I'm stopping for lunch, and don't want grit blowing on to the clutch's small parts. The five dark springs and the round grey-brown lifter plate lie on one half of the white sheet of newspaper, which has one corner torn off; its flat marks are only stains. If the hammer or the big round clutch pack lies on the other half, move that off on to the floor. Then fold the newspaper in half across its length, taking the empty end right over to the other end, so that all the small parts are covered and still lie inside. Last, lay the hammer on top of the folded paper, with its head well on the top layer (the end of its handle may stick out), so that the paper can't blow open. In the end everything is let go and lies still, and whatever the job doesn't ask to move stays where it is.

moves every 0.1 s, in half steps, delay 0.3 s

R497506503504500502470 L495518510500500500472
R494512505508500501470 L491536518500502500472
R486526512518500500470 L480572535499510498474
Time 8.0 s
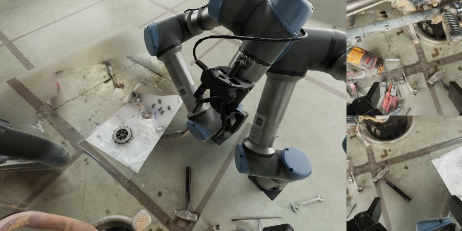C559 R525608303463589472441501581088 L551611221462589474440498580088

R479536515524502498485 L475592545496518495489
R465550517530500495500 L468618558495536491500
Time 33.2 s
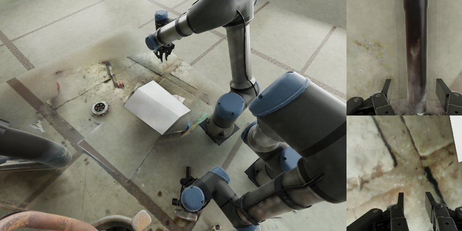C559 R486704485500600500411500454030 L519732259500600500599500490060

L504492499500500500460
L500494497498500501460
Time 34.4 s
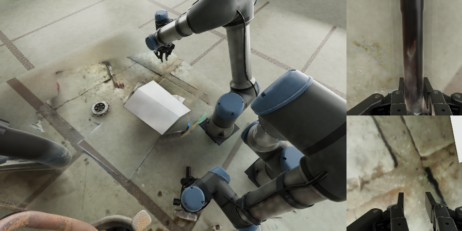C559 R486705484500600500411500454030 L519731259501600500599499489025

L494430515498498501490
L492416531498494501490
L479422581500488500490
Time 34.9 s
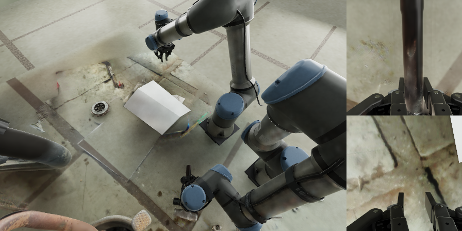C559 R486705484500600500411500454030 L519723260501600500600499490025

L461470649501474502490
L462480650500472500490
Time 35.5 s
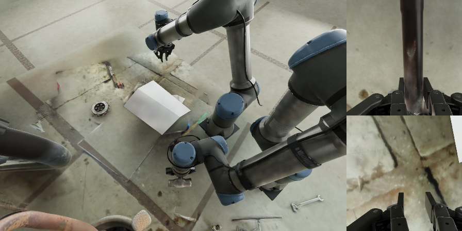C559 R486704484500600500411500454030 L510711294500600500599500511025

L461498651499464498490
L462500650502464499490
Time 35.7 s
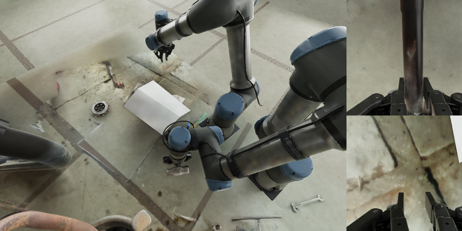C559 R486704484500600500411500454030 L506709308499600500598500521025

L461500651500464500490
L463502652500464500490
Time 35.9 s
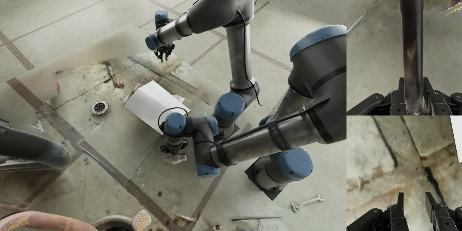C559 R486704484500600500411500454030 L503709322499600500595501532025

L462504653500464500490
L462508650500466500490
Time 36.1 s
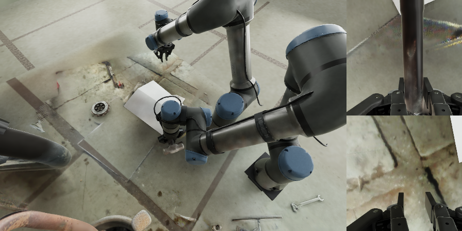C559 R486704484500600500411500454030 L499708335500600500590500543025

L463510652500468500490
L463514652499470498490
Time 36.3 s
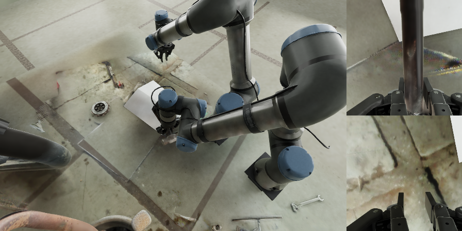C559 R486704484500600500411500454030 L495708349499600500585501553025

L462516650499472498490
L462524647500476500490
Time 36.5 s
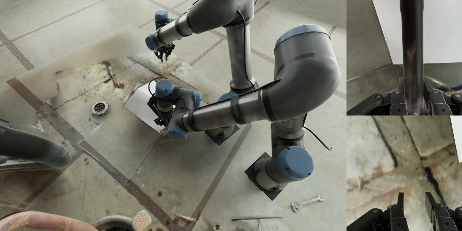C559 R486704484500600500411500454030 L492709362499600500579501562025

L464528646500478500490
L472548615500482500490
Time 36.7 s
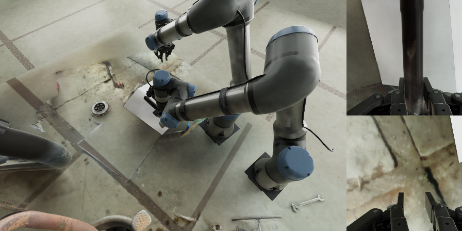C559 R486704484500600500411500454030 L488710376499600500573501569025

L480560588500488500490
L494564539
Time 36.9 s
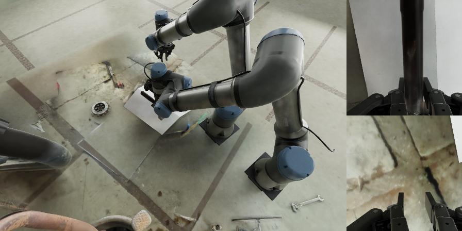C559 R486704484500600500411500454030 L484712389499600500567501574025

L497552518
L503532500
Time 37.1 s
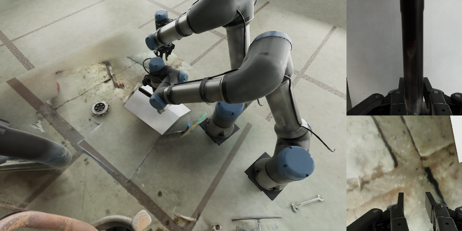C559 R486704484500600500411500454030 L482716400499600500563501578025

L503518500
L502506499
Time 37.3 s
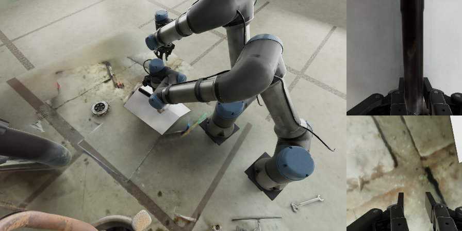C559 R486704484500600500411500454030 L481721403499600500562501579025

L502504499
hold
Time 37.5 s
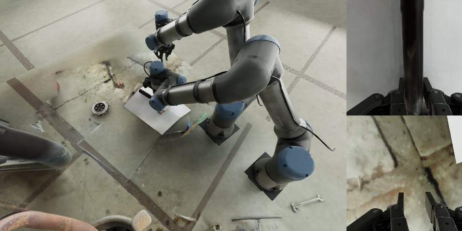C559 R486704484500600500411500454030 L481724404499600500562501579025

hold
hold
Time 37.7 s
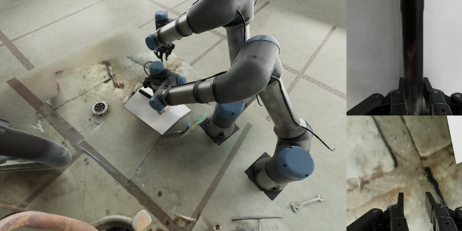C559 R486704484500600500411500454030 L481724403499600500562501579025

L500504500
L500504500
L500506500
L500504500
L500506500
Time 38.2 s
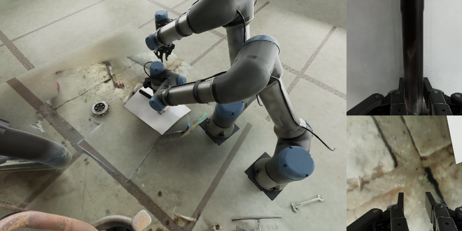C559 R486704484500600500411500454030 L481724403499600500562501579025

L500506500
L500504500
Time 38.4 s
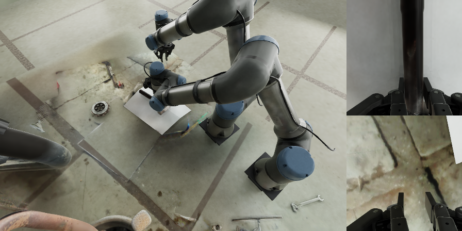C559 R486704484500600500411500454030 L481725403499600500562501579025

L500504500
L500504500
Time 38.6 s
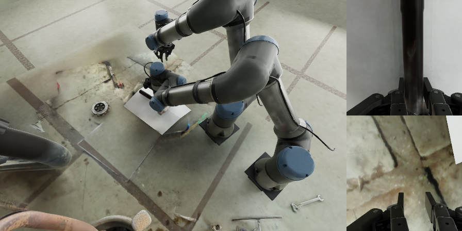C559 R486704484500600500411500454030 L481725403499600500562501579025

L500506500
L500504500
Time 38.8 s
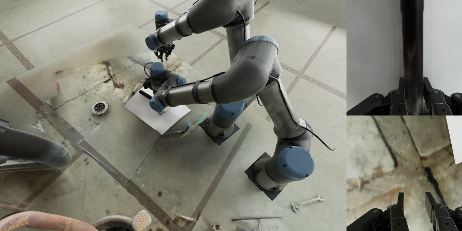C559 R486704484500600500411500454030 L481726403499600500562501579025

L500504500
L500506500
L500508500
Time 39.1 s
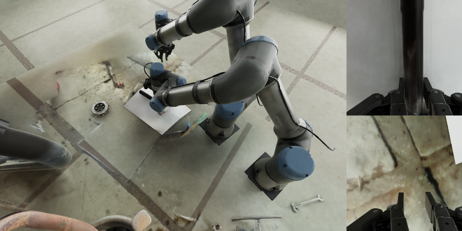C559 R486704484500600500411500454030 L481726403499600500562501579025

L500500500
L500500500
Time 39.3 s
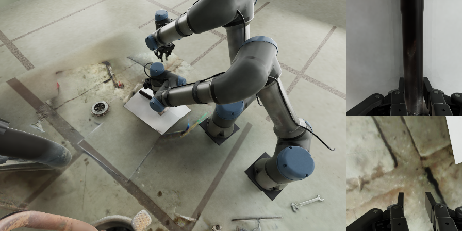C559 R486704484500600500411500454030 L481726403499600500562501579025

L500498500
hold
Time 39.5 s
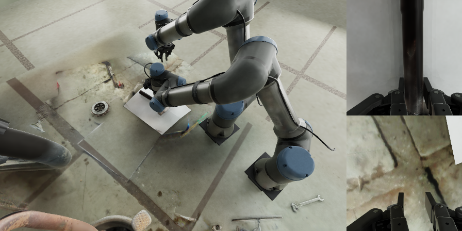C559 R486704484500600500411500454030 L481727403499600500562501579025

L500498500500500500530
L500498500500500500530
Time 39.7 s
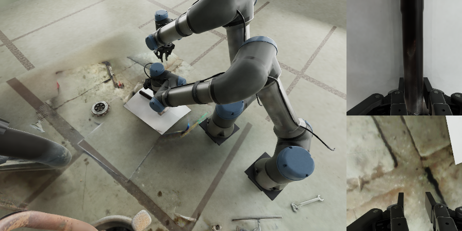C559 R486704484500600500411500454030 L481727403499600500562501579025

L500498500500500500530
L500498500500500500521
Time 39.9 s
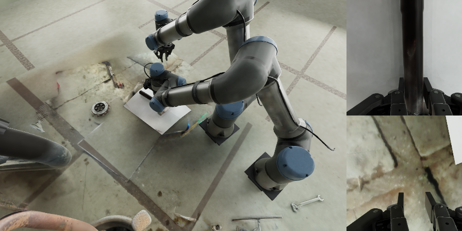C559 R486704484500600500411500454030 L481726403499600500562501579025

L500478500500500500509
L500458500
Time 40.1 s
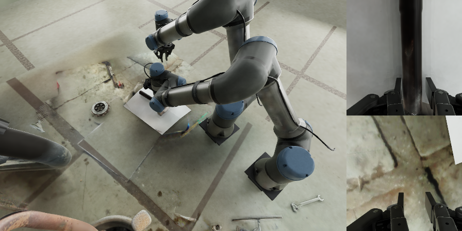C559 R486704484500600500411500454030 L481726403499600500562501579039

L499424498
L498406494
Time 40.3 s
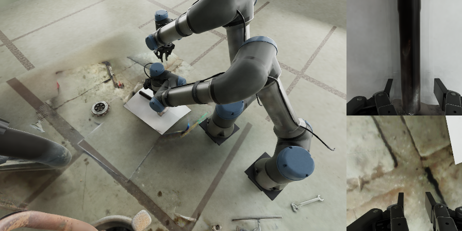C559 R486704484500600500411500454030 L481726403499600500562501579055

L490396479
L484402466
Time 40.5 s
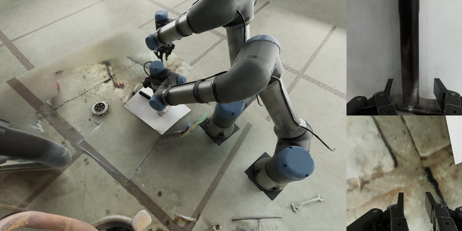C559 R486704484500600500411500454030 L481722403499600500562501579055

L482426460
L485448463
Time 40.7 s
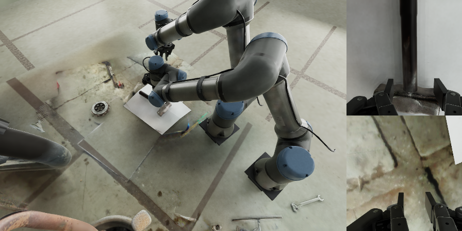C559 R486704484500600500411500454030 L481713403499600500562501579055

L491478477
L498492488
